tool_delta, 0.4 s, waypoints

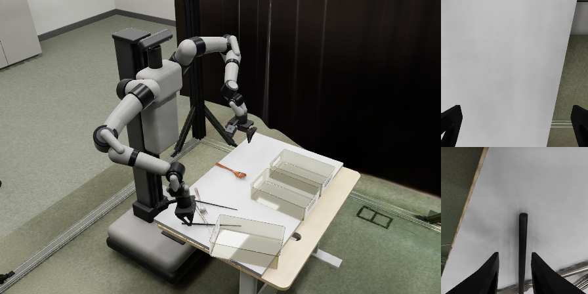R -122 1213 1252, 18 98 -3, 12 1 99, 27. L 95 1111 1698, 1 100 0, -84 1 55, 89. Camera 1239, 0 56 83, 100 0 0

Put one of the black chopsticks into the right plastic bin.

R501502508499500501499
